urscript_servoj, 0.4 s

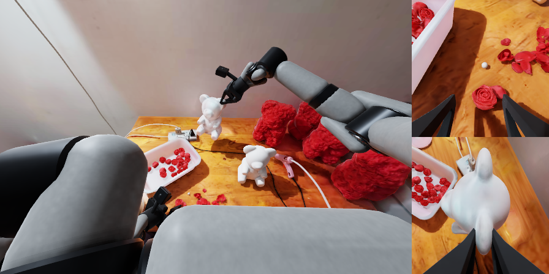R joints -52 27 -37 -96 18 58 -51, 605 -5 290, 23 56 -80, 93 -37 1, 17. L joints -9 88 -80 -119 25 -27 19, 254 188 44, 65 -50 -57, -61 -79 0, 53. Torso joints 635. Base. Camera 64 61 621, 69 1 -72, 2 -100 1
servoj([-0.9084, 0.4670, -0.6501, -1.6746, 0.3172, 1.0060, -0.8943]) # right
rq_move(207) # right
servoj([-0.1634, 1.5281, -1.4036, -2.0729, 0.4293, -0.4739, 0.3320]) # left
rq_move(104) # left
set_torso([0.635])
set_base([0.000, 0.000, 0.0000])

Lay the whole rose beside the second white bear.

servoj([-0.8511, 0.6316, -0.6536, -1.9059, 0.3902, 1.0242, -0.8850]) # right
rq_move(226) # right
rq_move(102) # left
set_base([0.000, 0.000, -0.0001])
